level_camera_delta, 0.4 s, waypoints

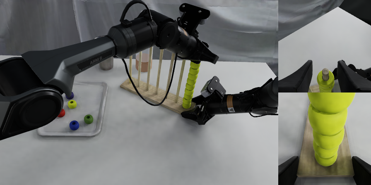R 182 501 485, -69 58 43, 54 2 84, 71. L 169 298 503, 60 57 56, 69 0 -73, 35. Camera 513, 1 67 74, 100 -2 0

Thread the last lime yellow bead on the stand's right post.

R500500500500500500492 L497494496500500500497
